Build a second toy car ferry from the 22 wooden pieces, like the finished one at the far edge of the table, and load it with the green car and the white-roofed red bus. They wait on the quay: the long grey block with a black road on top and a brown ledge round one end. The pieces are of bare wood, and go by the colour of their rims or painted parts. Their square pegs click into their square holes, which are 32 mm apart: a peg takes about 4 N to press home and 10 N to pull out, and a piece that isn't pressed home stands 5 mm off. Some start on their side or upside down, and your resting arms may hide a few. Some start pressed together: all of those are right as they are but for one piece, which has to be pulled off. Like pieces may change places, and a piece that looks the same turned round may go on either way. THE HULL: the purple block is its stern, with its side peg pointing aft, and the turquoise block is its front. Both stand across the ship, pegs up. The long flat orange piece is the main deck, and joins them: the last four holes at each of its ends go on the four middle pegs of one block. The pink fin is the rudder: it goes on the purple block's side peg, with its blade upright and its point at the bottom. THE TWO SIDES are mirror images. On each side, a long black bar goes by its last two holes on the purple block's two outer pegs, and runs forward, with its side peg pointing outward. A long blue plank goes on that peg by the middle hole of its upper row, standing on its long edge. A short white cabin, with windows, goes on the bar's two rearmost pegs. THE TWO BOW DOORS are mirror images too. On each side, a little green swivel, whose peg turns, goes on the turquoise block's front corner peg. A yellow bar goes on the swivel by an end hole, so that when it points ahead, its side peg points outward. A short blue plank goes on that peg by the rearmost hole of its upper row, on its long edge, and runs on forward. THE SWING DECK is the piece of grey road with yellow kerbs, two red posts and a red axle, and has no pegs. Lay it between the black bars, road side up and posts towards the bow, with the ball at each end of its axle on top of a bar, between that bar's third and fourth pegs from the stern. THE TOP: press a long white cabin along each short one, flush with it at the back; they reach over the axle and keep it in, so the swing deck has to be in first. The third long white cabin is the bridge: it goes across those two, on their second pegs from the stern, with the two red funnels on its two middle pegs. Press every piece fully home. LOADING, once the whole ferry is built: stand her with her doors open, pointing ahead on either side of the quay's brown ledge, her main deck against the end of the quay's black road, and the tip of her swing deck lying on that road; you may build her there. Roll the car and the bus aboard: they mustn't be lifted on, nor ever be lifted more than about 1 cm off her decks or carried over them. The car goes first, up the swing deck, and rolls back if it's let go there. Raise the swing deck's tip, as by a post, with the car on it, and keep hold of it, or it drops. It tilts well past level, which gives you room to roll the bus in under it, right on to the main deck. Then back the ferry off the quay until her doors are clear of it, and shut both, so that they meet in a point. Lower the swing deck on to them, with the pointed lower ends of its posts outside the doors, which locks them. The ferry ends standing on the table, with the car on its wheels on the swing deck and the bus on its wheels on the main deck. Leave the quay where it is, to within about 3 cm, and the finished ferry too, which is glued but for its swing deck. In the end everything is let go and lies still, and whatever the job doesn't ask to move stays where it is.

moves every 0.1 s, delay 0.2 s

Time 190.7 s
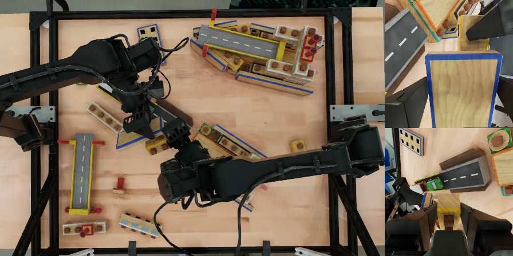C589 R492677249454578542539560430031 L479674252537560429514421440064

L501503497
L501502497
L501503497
R500499501500500501490 L501503497
R500497503501501501490 L501504496
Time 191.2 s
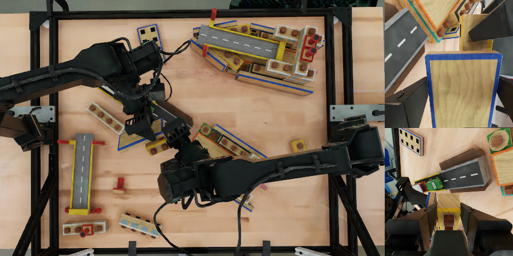C589 R492677249454578542539560430031 L480675251537560429513421440064

R499496504501501501490 L501504496
R498494504501502502490 L501504496
R499493506502502503490 L500504496
R498491507502502503490 L500504496500501501490
R498491509502503503490 L499505496
